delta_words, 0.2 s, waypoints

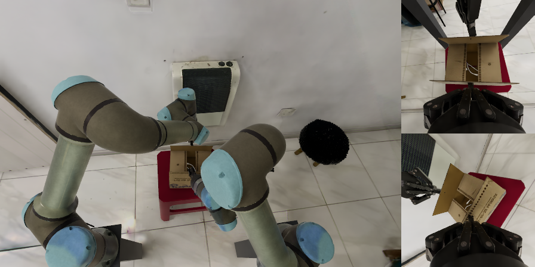R 33 983 336, -23 81 54, 46 58 -67, 0. L 29 980 512, 12 95 -29, -99 11 -5, 0. Camera 1617, 7 86 51, 100 -8 0

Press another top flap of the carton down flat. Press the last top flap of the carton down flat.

R down 41 away 37 tipaway 1 tipright 1 L down 42 near 53 tipnear 14 tipright 6 close 1
